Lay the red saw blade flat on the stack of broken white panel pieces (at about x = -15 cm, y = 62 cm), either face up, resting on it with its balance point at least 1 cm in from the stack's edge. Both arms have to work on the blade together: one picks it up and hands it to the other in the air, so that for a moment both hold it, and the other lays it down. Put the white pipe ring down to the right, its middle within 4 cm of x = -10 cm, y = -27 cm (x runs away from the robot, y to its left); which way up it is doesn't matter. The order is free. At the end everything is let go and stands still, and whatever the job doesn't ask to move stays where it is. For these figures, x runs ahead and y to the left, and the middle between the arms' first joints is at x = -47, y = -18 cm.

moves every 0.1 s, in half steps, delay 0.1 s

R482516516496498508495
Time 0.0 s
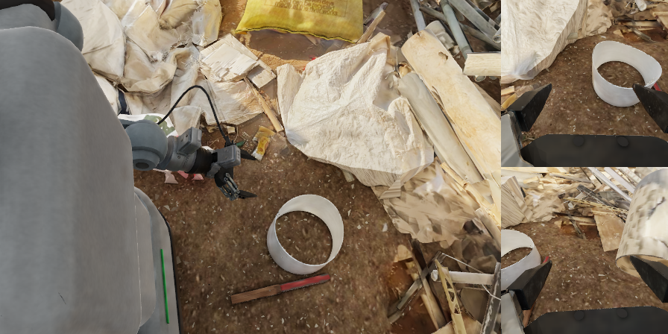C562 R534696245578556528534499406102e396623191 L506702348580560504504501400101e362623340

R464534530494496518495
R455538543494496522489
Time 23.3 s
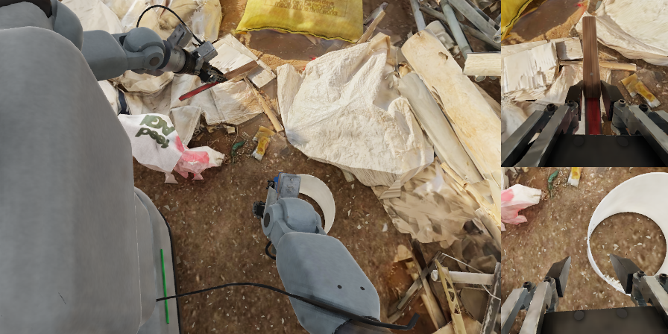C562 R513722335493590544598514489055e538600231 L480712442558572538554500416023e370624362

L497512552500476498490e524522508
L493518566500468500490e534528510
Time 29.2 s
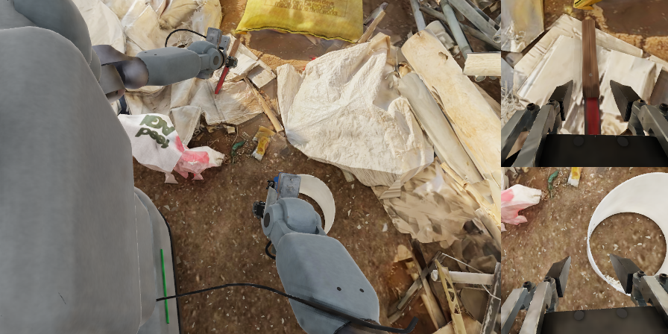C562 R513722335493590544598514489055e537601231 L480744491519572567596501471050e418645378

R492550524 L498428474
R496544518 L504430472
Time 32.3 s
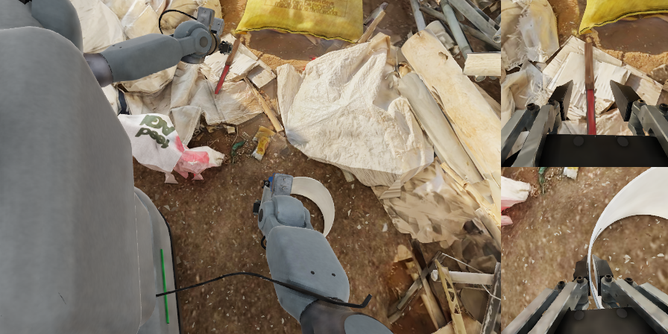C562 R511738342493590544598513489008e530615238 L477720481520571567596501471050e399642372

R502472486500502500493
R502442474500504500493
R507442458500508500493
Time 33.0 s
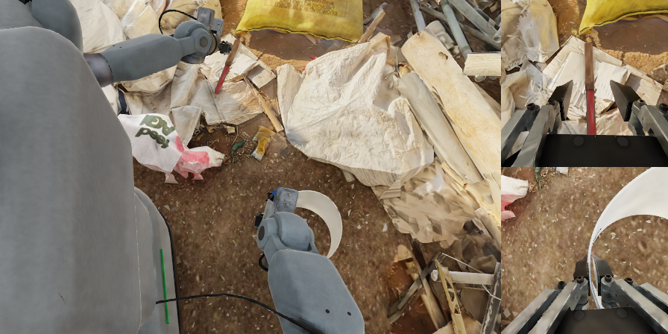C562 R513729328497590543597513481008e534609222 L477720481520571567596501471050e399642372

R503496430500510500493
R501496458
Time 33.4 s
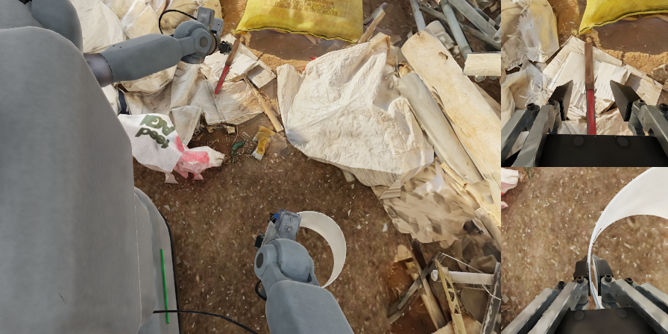C562 R513728316499590544596513475008e532607210 L477720481520571567596501471050e399642372

R511500424500510500493
R503498456500506500493
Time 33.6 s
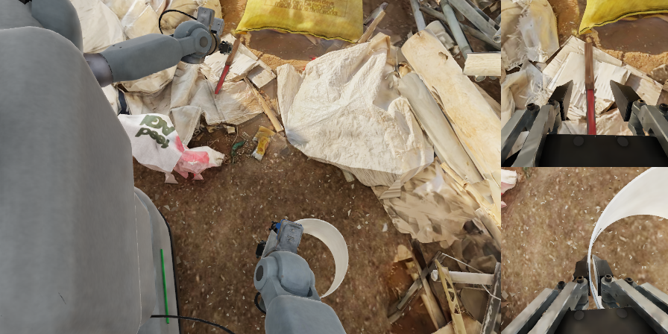C562 R515728309500590544595513472008e532606206 L477720481520571567596501471050e399642372

R500494462502506500493
R507494448502510500493
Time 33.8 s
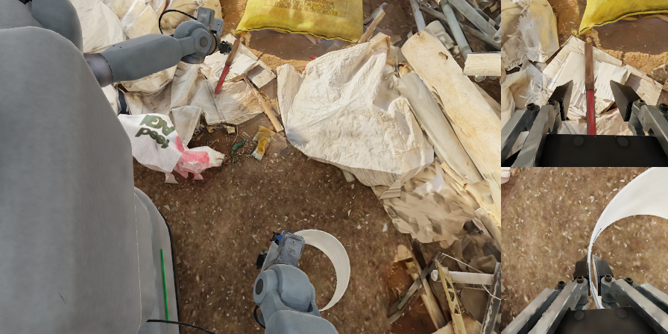C562 R515728305501590543594513470008e531605201 L477720481520571567596501471050e399642372

R509502428500512500493
R505498458
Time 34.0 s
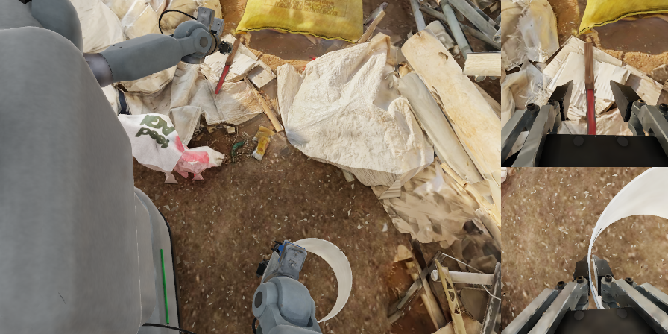C562 R516728298503590543593513466008e529604196 L477720481520571567596501471050e399642372

R500510474
R500518478502504500493
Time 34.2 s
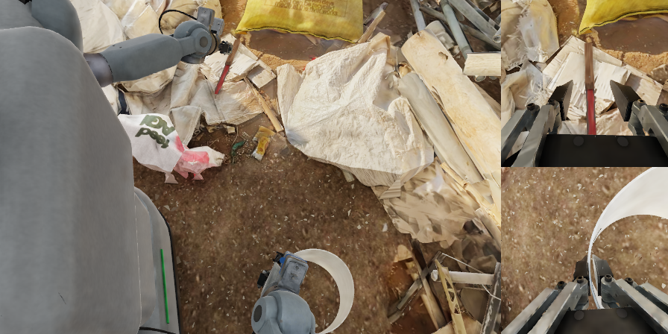C562 R516728294504590543593513465008e528603193 L477720481520571567596501471050e399642372

R504526470e482514478
R502522474e482514480
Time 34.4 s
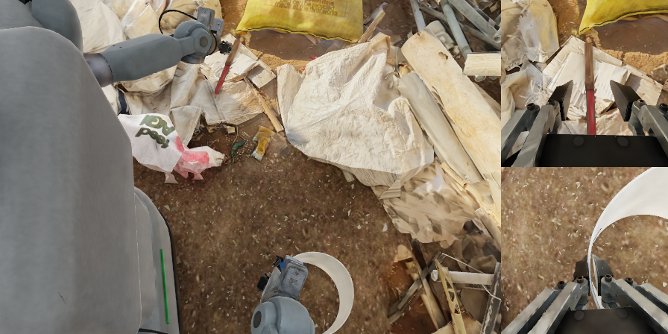C562 R516731292504590544592513464008e527603191 L477720481520571567596501471050e399642372

R504510488
R504510496500502500493
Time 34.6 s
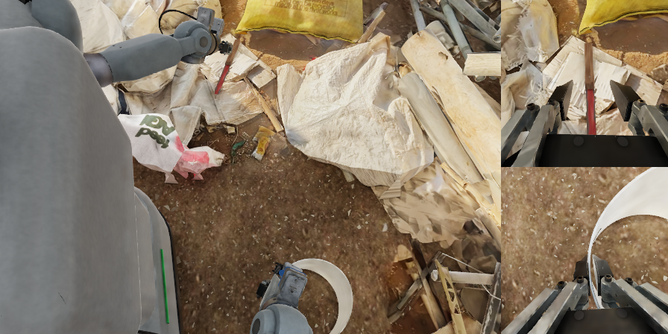C562 R516733289504590543592513463008e525605189 L477720481520571567596501471050e399642372

R504512500
R502514502
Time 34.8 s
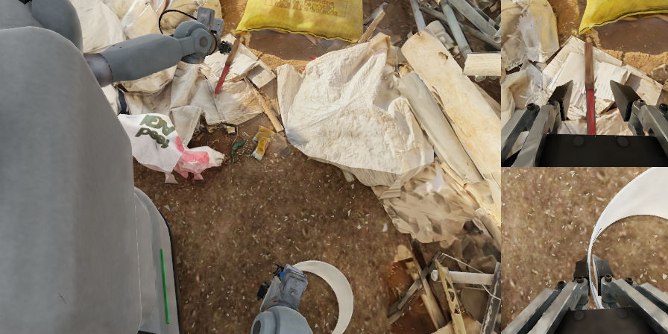C562 R516734288504590543592513462008e525605189 L477720481520571567596501471050e399642372

R502512502
R502512500
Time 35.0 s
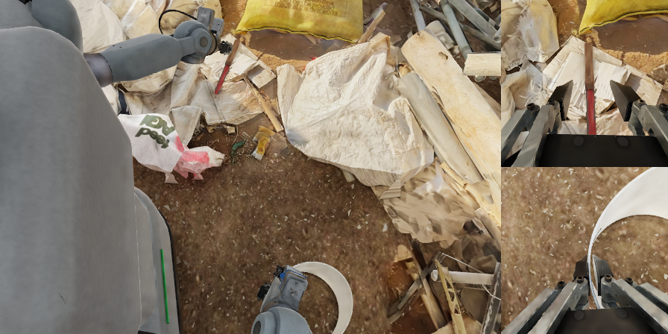C562 R517735288504590543592513462008e525606190 L477720481520571567596501471050e399642372

R502514500502502498493
R500510500
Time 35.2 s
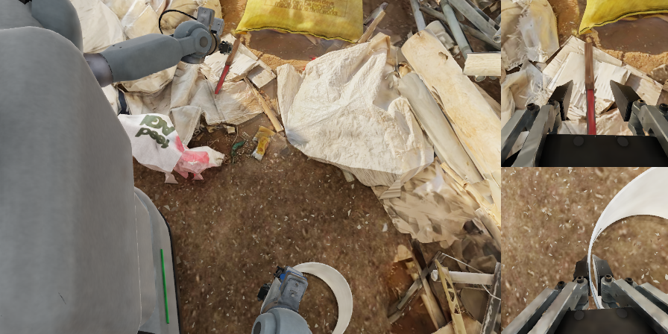C562 R517736288505590543592513462008e525606190 L477720481520571567596501471050e399642372

R498504500
hold
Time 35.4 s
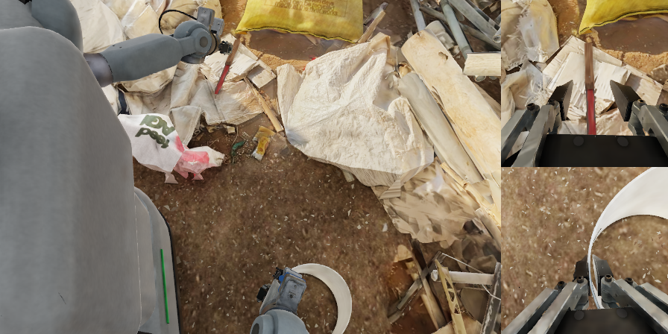C562 R516737288505590543591513462008e524607190 L477720481520571567596501471050e399642372

hold
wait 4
R500500502500500500539
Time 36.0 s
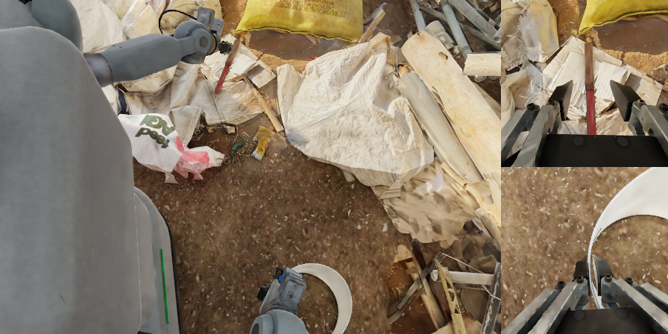C562 R517737288506590544591513462008e524607190 L477720481520571567596501471050e399642372

R500500502500500500539
R500500500500500500532
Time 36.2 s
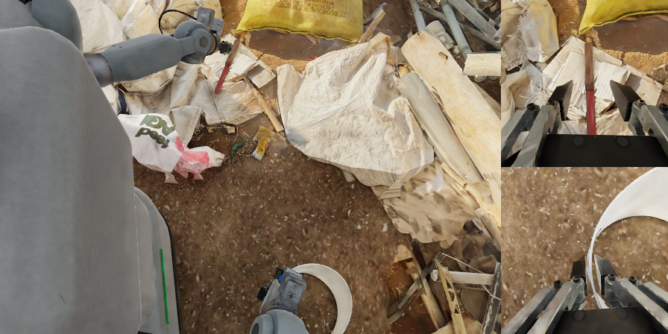C562 R517737288506590544591513462033e524607190 L477720481520571567596501471050e399642372

R500500500500500500513
hold
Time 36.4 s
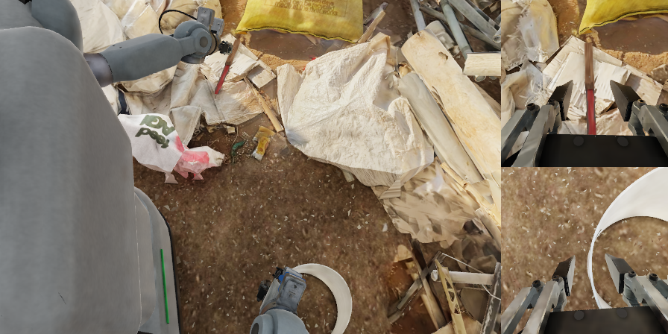C562 R517737288506590544591513462044e524607190 L477720481520571567596501471050e399642372

hold
hold
